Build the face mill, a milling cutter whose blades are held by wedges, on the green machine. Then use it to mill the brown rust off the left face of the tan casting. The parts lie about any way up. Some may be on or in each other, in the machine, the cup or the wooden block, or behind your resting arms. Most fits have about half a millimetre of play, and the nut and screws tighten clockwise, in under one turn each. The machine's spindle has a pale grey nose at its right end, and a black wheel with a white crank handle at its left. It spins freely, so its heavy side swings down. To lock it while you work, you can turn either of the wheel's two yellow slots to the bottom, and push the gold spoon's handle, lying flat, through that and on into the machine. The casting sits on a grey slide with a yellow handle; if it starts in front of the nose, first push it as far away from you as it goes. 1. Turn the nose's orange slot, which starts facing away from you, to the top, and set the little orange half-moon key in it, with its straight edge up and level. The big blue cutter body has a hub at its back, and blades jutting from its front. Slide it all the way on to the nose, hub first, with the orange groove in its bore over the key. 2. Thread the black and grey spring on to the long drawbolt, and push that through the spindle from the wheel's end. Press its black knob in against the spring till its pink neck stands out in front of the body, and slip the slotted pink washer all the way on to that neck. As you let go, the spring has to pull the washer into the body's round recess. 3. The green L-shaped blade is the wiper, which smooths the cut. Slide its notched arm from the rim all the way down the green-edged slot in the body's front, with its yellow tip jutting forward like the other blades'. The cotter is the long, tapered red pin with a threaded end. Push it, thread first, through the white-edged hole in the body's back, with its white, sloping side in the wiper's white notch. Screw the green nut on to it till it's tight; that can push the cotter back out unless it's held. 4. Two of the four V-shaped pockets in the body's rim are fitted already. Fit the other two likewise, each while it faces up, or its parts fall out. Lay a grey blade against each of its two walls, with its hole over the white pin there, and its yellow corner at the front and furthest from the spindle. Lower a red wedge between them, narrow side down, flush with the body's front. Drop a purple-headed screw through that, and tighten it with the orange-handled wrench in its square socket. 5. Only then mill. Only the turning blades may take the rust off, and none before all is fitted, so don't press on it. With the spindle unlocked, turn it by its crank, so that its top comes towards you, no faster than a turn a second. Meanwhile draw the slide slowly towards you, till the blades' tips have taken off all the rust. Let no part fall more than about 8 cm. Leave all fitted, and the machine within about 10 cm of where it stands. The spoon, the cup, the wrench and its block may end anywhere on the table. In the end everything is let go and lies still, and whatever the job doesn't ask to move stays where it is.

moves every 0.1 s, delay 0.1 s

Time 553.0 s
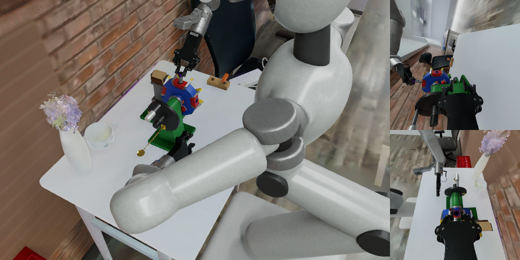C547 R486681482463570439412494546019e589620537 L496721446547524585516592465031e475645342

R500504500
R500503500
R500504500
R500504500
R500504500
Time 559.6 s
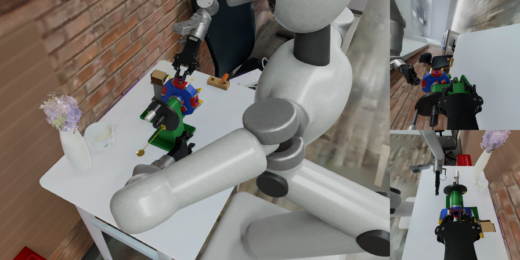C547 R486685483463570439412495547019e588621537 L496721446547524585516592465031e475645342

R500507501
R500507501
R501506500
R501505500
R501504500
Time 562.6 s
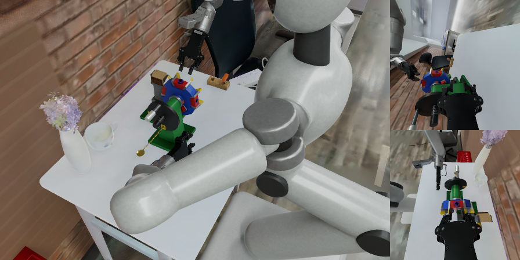C547 R492684491465574442411495546031e593620537 L496721446547524585516592465031e475645342

R528512516510501494505
R528513516511500494500
R527513516511500494500
R527513517511500494500
R526514517510500495500
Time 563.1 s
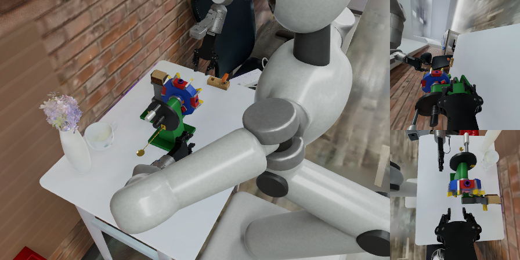C547 R506692500475588459411496546037e601619537 L496721446547524585516592465031e475645342

R524515518510501495500
R523517520511501494500
R521516519510500494500
R518517520510500494500
R517519523511500493500
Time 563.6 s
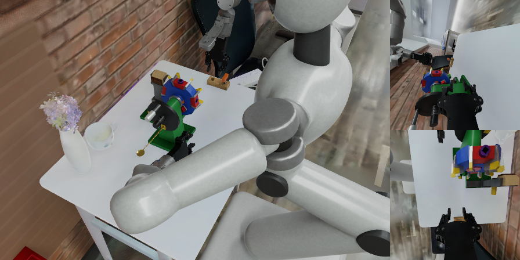C547 R518700511484596478411496546037e606620536 L496721446547524585516592465031e475645342

R516519521510500493500
R512520522510500494500
R511522525511500494500
R511524526511501493500
R510523525510501493500
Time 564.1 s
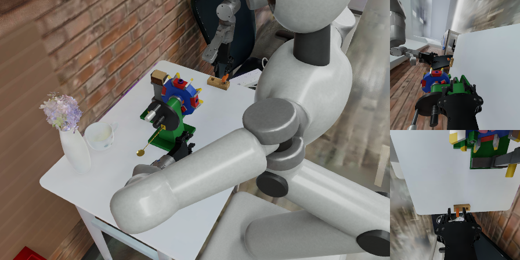C547 R525711524495600498411497546037e604619536 L496721446547524585516592465031e475645342

R508521523509500494500
R506518519508500495500
R505515515507500496500
R504510510504500497500
R503508508503500498500
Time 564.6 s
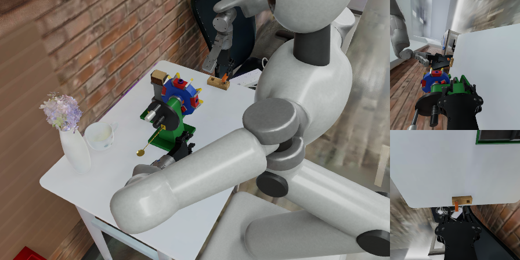C547 R528719535504599513411498546037e597619537 L496721446547524585516592465031e475645342

R502508508504500498500
R503508507503500498500
R502506506502499498500e498506501
R502505505502500499500e499506501
R503506503501500499500
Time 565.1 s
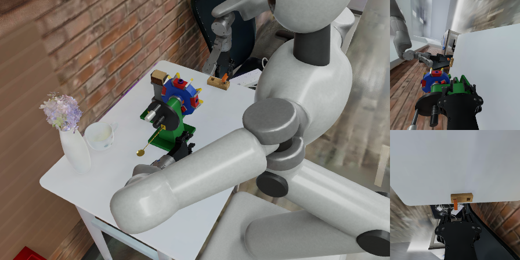C547 R529722539507598518411498546037e595620537 L496721446547524585516592465031e475645342

R502505504502500499500
R501505505
R501504503501500499500
R501502501
hold
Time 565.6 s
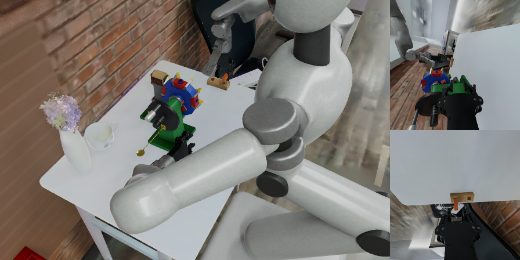C547 R530724541508598521411498546037e594621537 L496721446547524585516592465031e475645342

hold
hold
R502510502
R503517503500500501500
R504518502
R504515502
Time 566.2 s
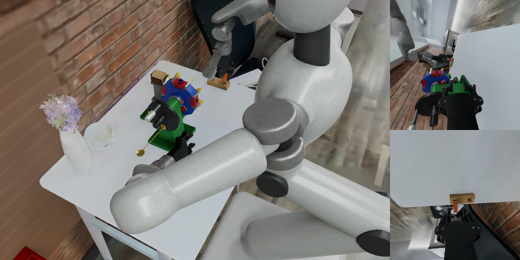C547 R531729542508597521411497546037e593623537 L496721446547524585516592465031e475645342

R502512502
R501510501e502509500
R500508500e503509500
R502509500499500501500
R502505500
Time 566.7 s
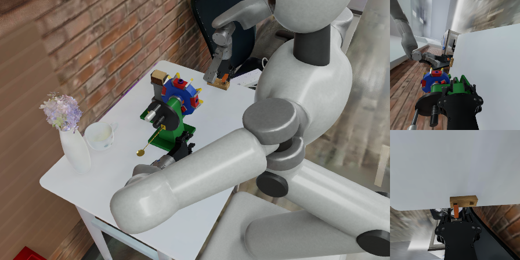C547 R531734542507598521411497546037e593626538 L496721446547524585516592465031e475645342

R501504501
R500505501
R500506501
R499503500500500500463
R499501499500500500463
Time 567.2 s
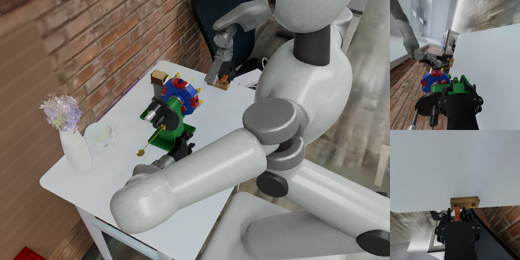C547 R532736543507598521411496546031e594627538 L496721446547524585516592465031e475645342

R499500499500500500475
R499500500500500500487
R499500500500500500487
R499500500500500500487
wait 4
R500494499
R500488499
R500479500
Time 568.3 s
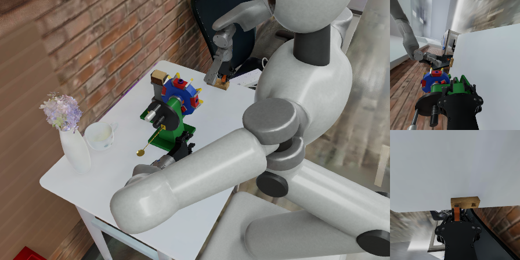C547 R531734543507598521411497546014e594626538 L496721446547524585516592465031e475645342

R500472501
R499481501
R498493501
hold
hold
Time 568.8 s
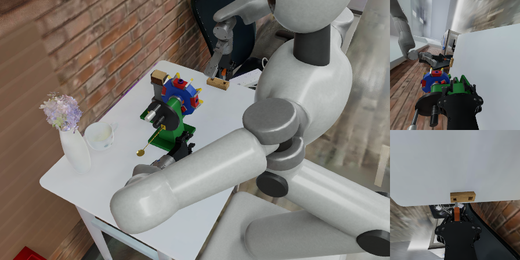C547 R531727543507598521411496546014e596624537 L496721446547524585516592465031e475645342

hold
R498496496500495501490
R495493492500490501490
R492489487501486500490
R489486485501483500490
R487484483501481500490
R487484484502481500490
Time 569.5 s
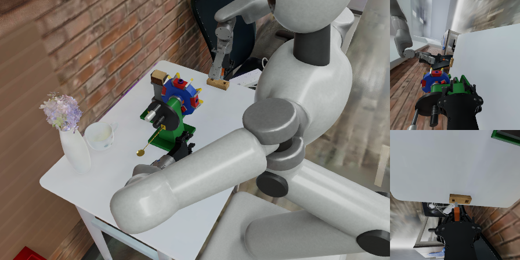C547 R527721537501597523402496522014e596621537 L496721446547524585516592465031e475645342

R487485483501481500490
R487485483501481500490
R487484484502481500490
R487484483501480500490
R487485483501481500490
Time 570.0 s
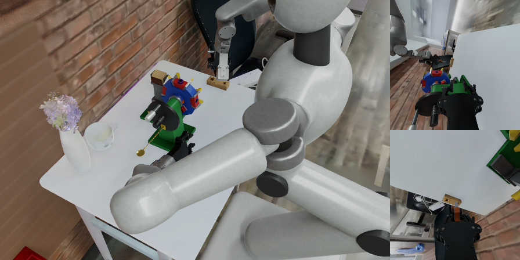C547 R521715530494597525401496490014e595618537 L496721446547524585516592465031e475645342

R488485484502481501490
R487484483502481501490
R487484483501481500490
R486484484501481500490
R487484484502481501490
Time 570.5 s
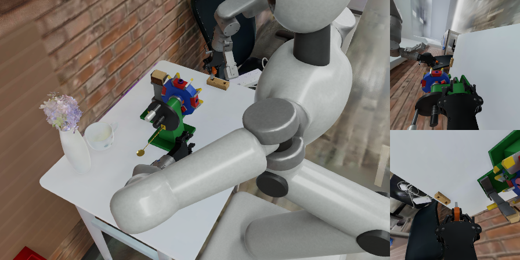C547 R515707521486596523410497457014e593615536 L496721446547524585516592465031e475645342

R487484484502481501490
R487484483501481500490
R486484483501481500490
R486484483502481501490e492486496
R487484483502481501490e493485496
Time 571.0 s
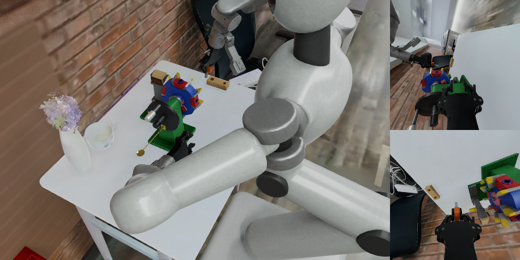C547 R509700513478596519429498429014e591611536 L496721446547524585516592465031e475645342

R487483484502481500490
R487484484502481500490
R486484485502481501490
R486484485501481501490
R486484485501482501490
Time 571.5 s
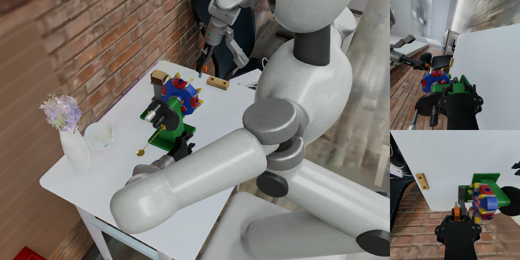C547 R502692504472595512462500408014e587606534 L496721446547524585516592465031e475645342

R486484485502482501490
R487484484502481500490
R487484484501481500490
R486484485501482501490
R487485485502482501490
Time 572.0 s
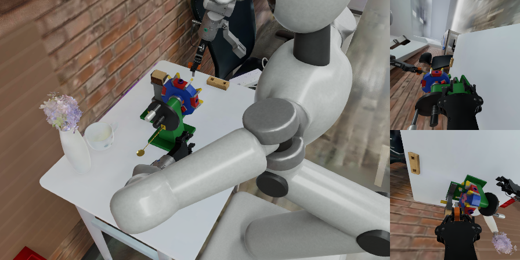C547 R497685496469595505492502400014e583603532 L496721446547524585516592465031e475645342

R488485484502482500490
R488485483501482499490
R487485484501481500490
R487487484501481500490
R488489483501482500490
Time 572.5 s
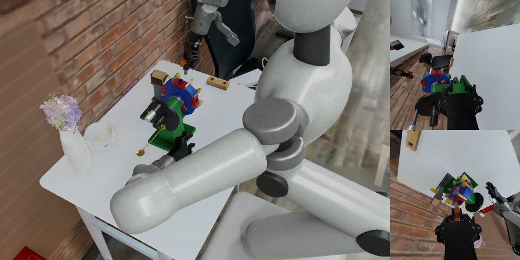C547 R490677488469595497526505404014e578602531 L496721446547524585516592465031e475645342

R493497489500489500490
R498505495500496499490e495493496
R499507498e498487494
R497503500501499500490
R498502500
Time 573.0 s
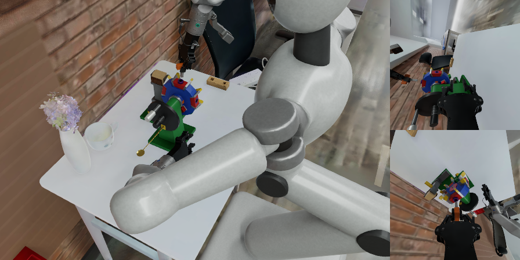C547 R487677484470595493539506408014e573602530 L496721446547524585516592465031e475645342

R500502500
Re501492497
Re501492497
hold
hold
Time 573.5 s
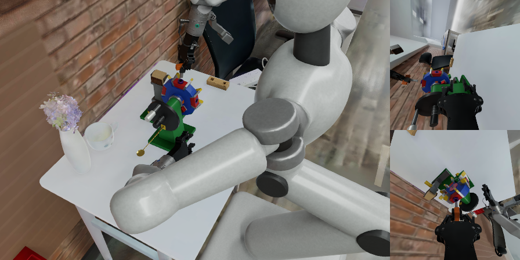C547 R487677484470595493540506408014e573600529 L496721446547524585516592465031e475645342

hold
hold
hold
hold
hold
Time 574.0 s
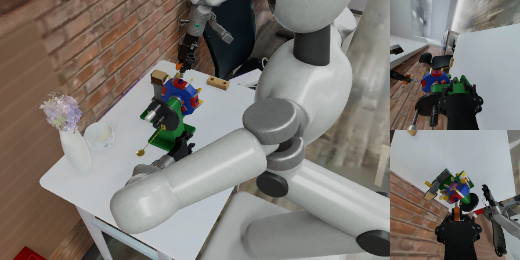C547 R487677484470595493540506408014e573600529 L496721446547524585516592465031e475645342

hold
R499501499
R498501498500501498490
R499503499e495487492
R499504501e498486492
R499503502
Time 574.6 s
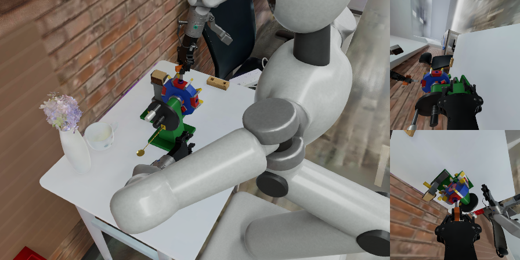C547 R487679484472596493539505408014e572597527 L496721446547524585516592465031e475645342

R500504501
R501505500
R501505499e500488493
R501504499e500485492
R500501501
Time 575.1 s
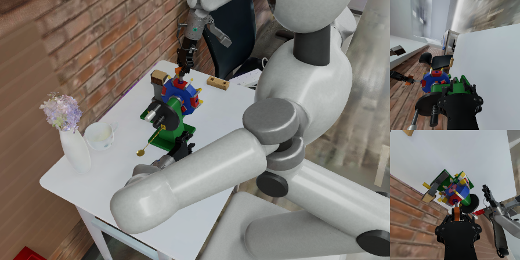C547 R486680484472596493539505408014e571594525 L496721446547524585516592465031e475645342

R500503500
R501505499
R502505499e499491494
R501505500e499490493
hold
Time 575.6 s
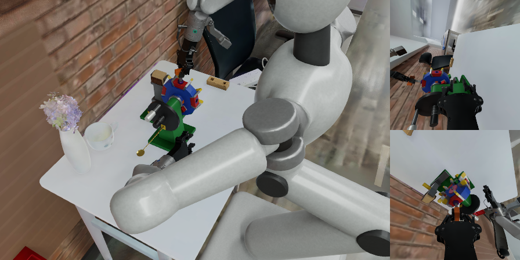C547 R486682484471596493539505408014e571592524 L496721446547524585516592465031e475645342

hold
hold
hold
R501500499500508501490
R501500500499516501490
R501500501500518500490
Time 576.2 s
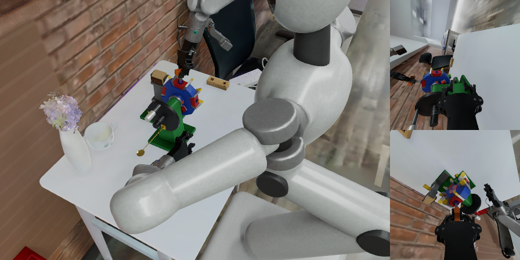C547 R486682484470595495530504405014e570590522 L496721446547524585516592465031e475645342

R500500501500518500490
R500500500500518500490e496499498
R501500501500518500490e496503501
R501502499498518501490
R501501499499518501490
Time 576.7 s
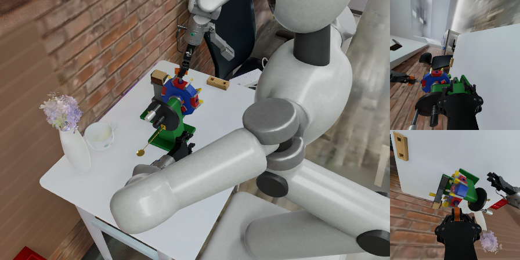C547 R486682485469595504496503400014e569587519 L496721446547524585516592465031e475645342

R501500500499518500490
R501500500499518500490e493505500
R500501501500519500490e492508502
R501502499498519500490
R500501499499518500490
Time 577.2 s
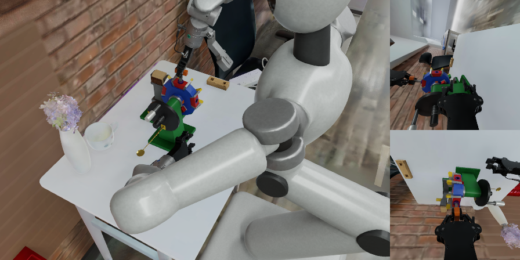C547 R487682485472595513461501408014e566587518 L496721446547524585516592465031e475645342

R500500499499518500490
R500500499499519500490
R500501500499519501490
R500501499499518501490
R500501499499518500490
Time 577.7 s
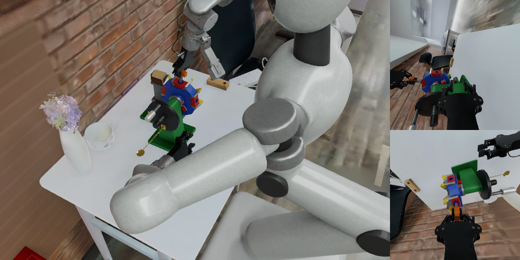C547 R487683485477595521429498430014e561586514 L496721446547524585516592465031e475645342

R500500499499519500490
R500500500499519500490
R500500499499518500490e492493488
R500501499498518500490e492493486
R500500500499518501490
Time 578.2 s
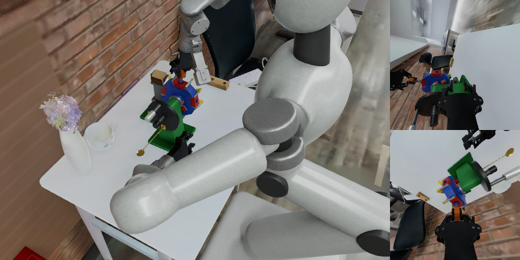C547 R487683485485596525409496459014e556585510 L496721446547524585516592465031e475645342

R500500501499519501490
R500500500499519500490
R500501499499519500490
R500501498499518500490
R500501499498518500490e492498490
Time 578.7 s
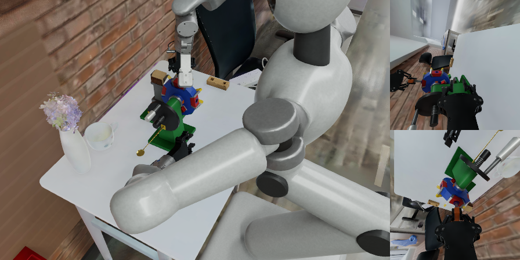C547 R487683485493596528400494493014e553585507 L496721446547524585516592465031e475645342

R500501499498519500490e493498490
R500500501500519500490
R500500500499519500490
R500501498498519500490
R500501499498519501490
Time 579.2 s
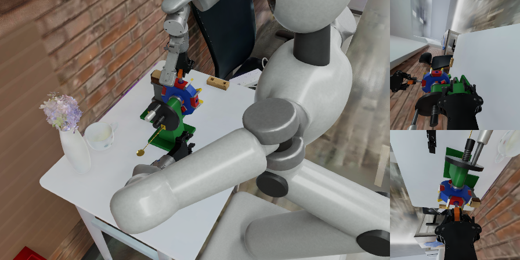C547 R487683485501596527403494525014e549585504 L496721446547524585516592465031e475645342

R500501499499519501490e495500494
R500501499498519500490e494499492
R500500500499518500490
R500501499499519500490
R500501498498519500490
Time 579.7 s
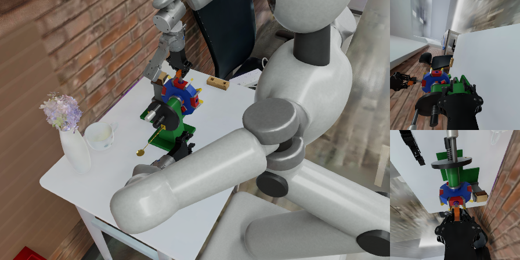C547 R488683485509597523420494560014e547586501 L496721446547524585516592465031e475645342

R500502499498519500490
R500499501500519501490
R499498501500518501490
R499499501500518500490
R500499501500519500490
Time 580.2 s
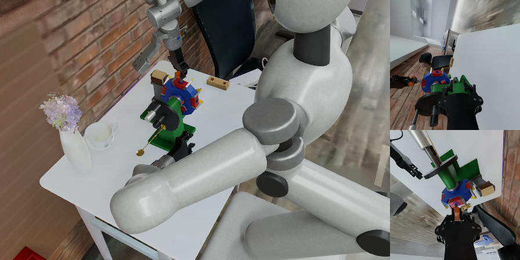C547 R488684484516598515446496584014e545581492 L496721446547524585516592465031e475645342

R500499501500519501490
R500499501500510501490
hold
hold
hold
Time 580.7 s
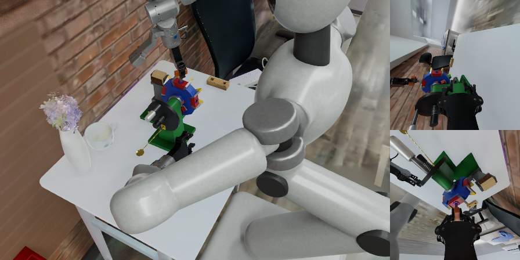C547 R488683485517598512461495592014e544579486 L496721446547524585516592465031e475645342

hold
R500500499500500500540
R500500499500500500540
R500500500500492499538
R500500500501484499518
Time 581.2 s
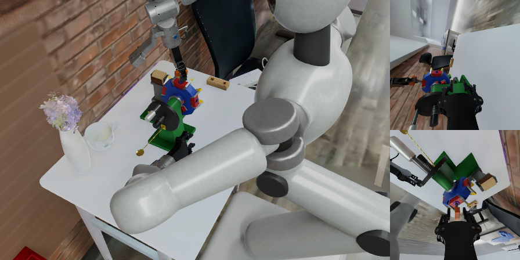C547 R487683485516598515456494590052e545579487 L496721446547524585516592465031e475645342

R501502496500482499505
R500501497500481499500e503505515
R500500498500481499500e503504514
R501502497499482499500
R501501498500482499500
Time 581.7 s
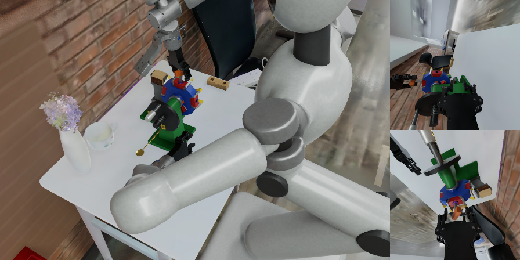C547 R487683485512597520430494571057e546580492 L496721446547524585516592465031e475645342

R501499500501482500500
R500499500501481500500e505501511
R501499500501481499500e505505516
R501502497499482499500
R501501498500482499500
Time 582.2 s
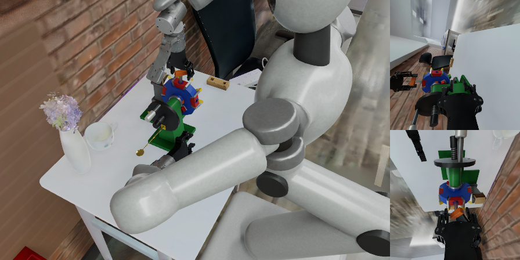C547 R487684485505597525408494539057e548580495 L496721446547524585516592465031e475645342

R501499500501482500500
R500499501501481500500e506505517
R500499501501481500500e506508520
R502502496499482499500
R501501498500482499500
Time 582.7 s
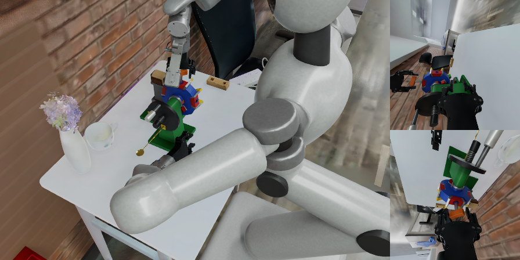C547 R487683485496596528400494508057e551580499 L496721446547524585516592465031e475645342

R500500500501482499500
R500499501501482499500e507503512
R500499500501481500500e508505515
R501501498500482500500
R501501499500482499500
